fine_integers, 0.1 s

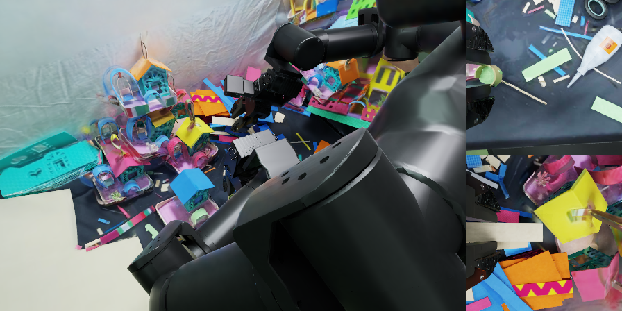R 411 -127 99, 42 10 -90, 73 -63 27, 25. L 226 52 75, 2 4 -100, -96 30 -1, 25. Camera 46 362 805, 32 -46 -83, -69 -71 13
41060,-12684,9940,26687,13112,6622,2464,22596,5214,7500,-18424,24990,257,2525

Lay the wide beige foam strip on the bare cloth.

38630,-11656,10327,26744,13556,6331,2324,21625,7361,8659,-18854,24942,61,2184
